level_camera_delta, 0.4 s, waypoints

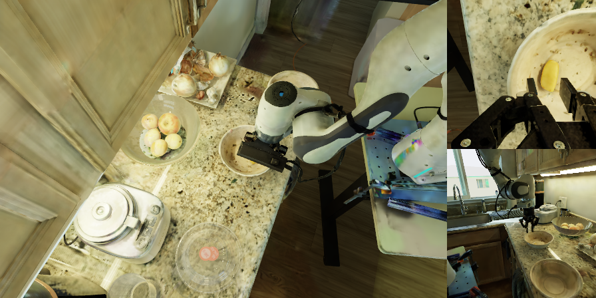R 131 853 417, 0 100 4, -91 -1 41, 33. Camera 961, 0 89 46, 100 0 0

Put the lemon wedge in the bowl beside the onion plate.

R498526538496504500501
